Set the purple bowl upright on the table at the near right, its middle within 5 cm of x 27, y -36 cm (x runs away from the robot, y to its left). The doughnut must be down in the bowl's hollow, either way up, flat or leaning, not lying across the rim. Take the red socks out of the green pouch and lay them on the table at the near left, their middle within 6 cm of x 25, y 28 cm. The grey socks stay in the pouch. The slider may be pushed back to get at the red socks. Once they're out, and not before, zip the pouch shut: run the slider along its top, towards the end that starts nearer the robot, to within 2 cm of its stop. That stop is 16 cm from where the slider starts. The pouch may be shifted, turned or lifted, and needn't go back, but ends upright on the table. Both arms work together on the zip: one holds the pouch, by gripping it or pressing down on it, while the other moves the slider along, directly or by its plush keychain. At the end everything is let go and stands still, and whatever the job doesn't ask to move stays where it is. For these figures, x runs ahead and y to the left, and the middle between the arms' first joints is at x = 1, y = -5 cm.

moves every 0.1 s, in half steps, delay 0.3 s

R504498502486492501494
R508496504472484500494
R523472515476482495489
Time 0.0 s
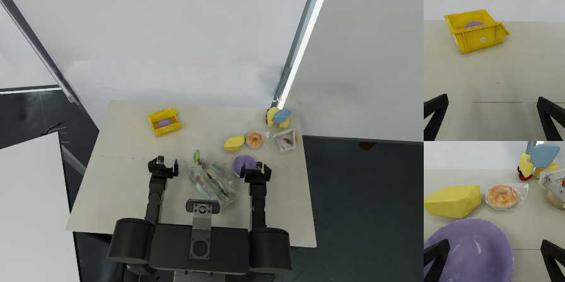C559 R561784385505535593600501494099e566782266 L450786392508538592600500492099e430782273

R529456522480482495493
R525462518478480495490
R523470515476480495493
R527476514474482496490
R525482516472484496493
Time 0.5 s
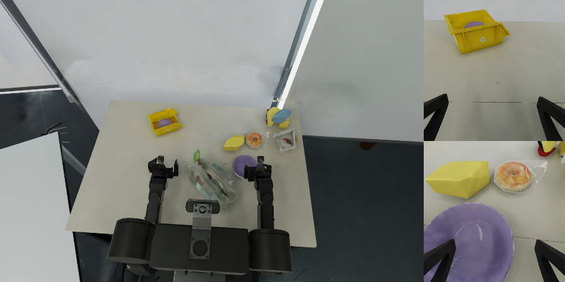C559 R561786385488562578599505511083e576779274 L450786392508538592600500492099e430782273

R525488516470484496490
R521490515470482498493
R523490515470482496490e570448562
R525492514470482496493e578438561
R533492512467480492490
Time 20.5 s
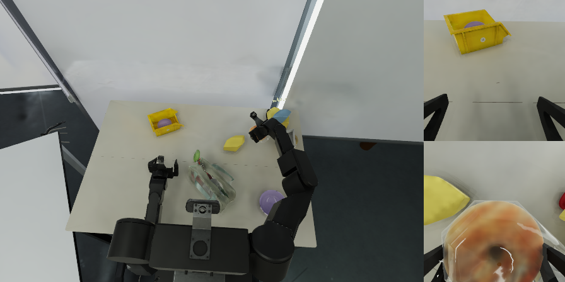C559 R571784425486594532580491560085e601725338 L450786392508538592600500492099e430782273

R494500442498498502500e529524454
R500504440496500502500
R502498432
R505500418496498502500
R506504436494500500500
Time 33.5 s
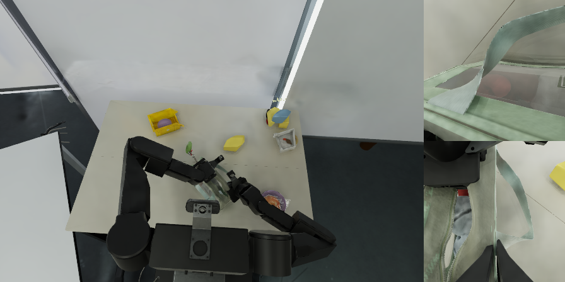C559 R525774355453570555576500565003e616750293 L497786376492593537561534428050e437708367

L498512502
L498522502
L496520502
L498514502498500500500
L498514504
L496514504
L496512504e486520495
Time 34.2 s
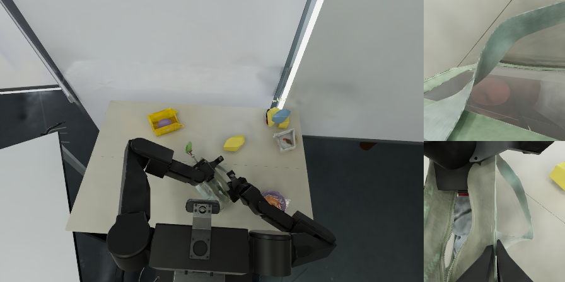C559 R525774355453570555576500565003e616750293 L497790376492593537560534428050e437710367

L494516502494498496494e477526491
L492524496490496493494
L482516499494496498482
L478514499496494502482
R498498498 L478514501496494504482
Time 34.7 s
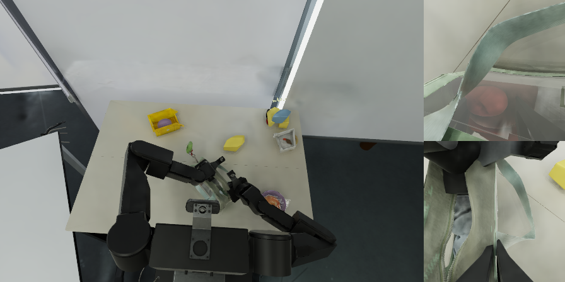C559 R526774355454570555577500564003e616750293 L500791377497593536560530426044e436713366

L478514499496494504482
L478512501496494504482
L478514499496496504491
L480512501496496502491
L480512501496494502491
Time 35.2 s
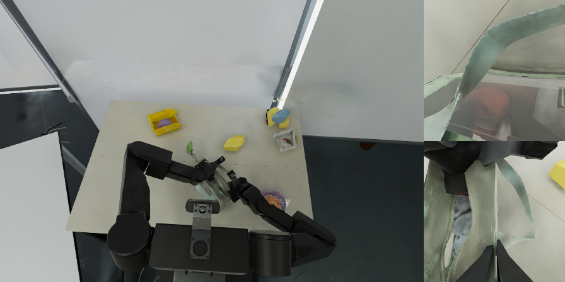C559 R526774355454570555577500564003e616750293 L500792377498593536560530426032e435714366

L478512501496494504490
L480512501496496504490
L480512501498494504490
L478512501498494504490
L480512499496496504490
L480512499496496504490
L480512501498496504490
L480512501498496504490
L480512501496496504490
L480512501498496504490
L478512501498494504490
L480512501498496504490
L484488497496496504490
L488464495496496504490
L498440492
L509422491500502496490
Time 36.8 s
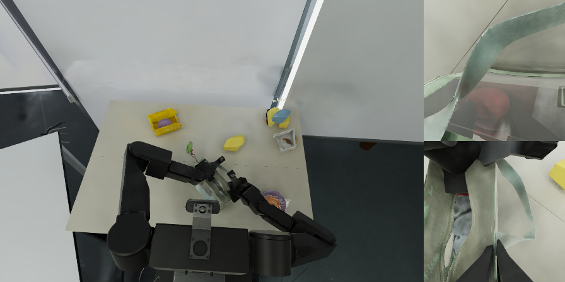C559 R526774355454570555577500564003e616750293 L499792376497594534560529426032e435713366

R502504502 L521412487497504490490
R502504502 L527412478493504488490
R502504502 L525408478493502488490
R502504502 L523404481495502488490e496430506
R502504502 L517390487499504490490e498408506
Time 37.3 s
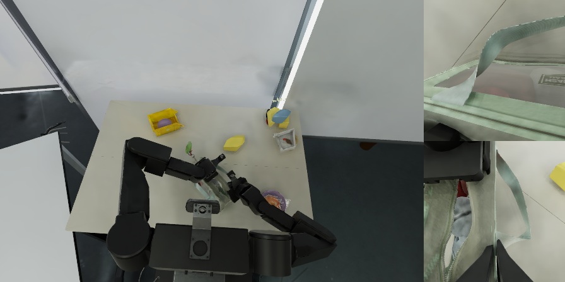C559 R525774354453570555576500565003e616750293 L501780372496596528562524426029e435705367

R502504502 L514372495506508496490
L512366493506508496490
R502504502 L509372489504506496490
R502504502 L484404475504506496490e481408487
R502504502 L460434462506506496490e467418482
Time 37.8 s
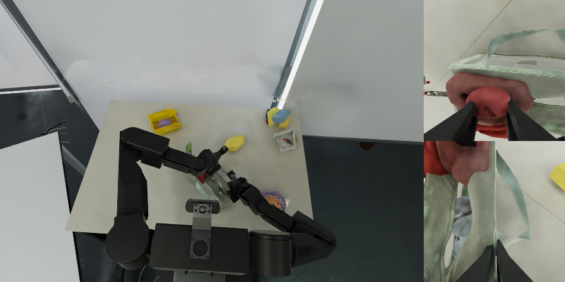C559 R525774354453569555576500565003e616750293 L503757370499597524564519426028e433690367

R502504502 L443452459508506500490
L439472454
L441482450502506500490
L435484450504506500490e457460479
L456482467506504500490e473454482
